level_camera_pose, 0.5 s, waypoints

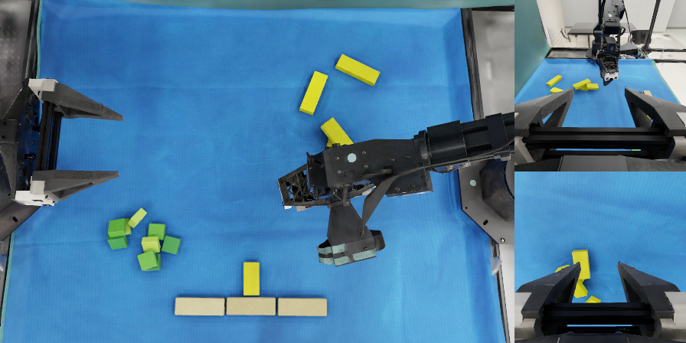R 127 719 146, 8 99 7, -97 10 -23, 47. L -173 523 159, 99 10 0, 0 -1 -100, 68. Camera 801, 2 97 23, 100 -2 0
R532680286508599507403510477047 L457631290599510500500499400068

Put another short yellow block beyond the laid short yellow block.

R538683295511599509404513474047
